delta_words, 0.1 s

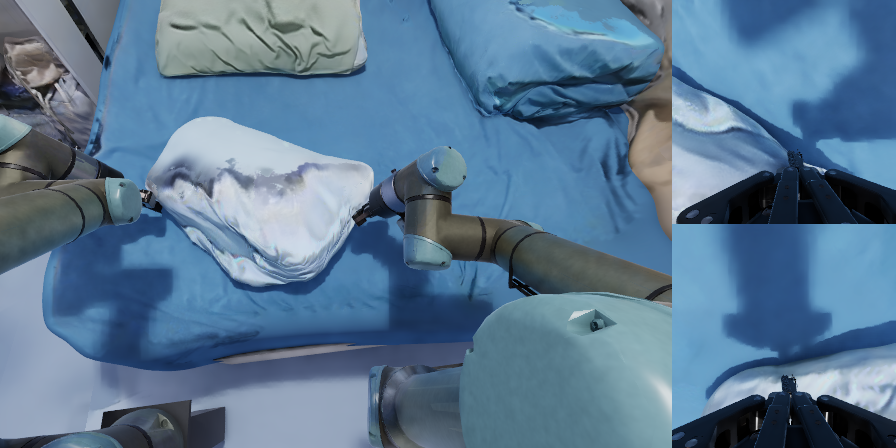R 108 697 372, -31 93 20, -73 -10 -68, 0. L -385 704 380, 37 92 13, -91 33 25, 0. Camera 759, 6 89 44, 100 -7 0

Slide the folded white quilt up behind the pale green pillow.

R away 3 tipaway 1 cw 1 open 1 L away 17 tipaway 1 cw 1
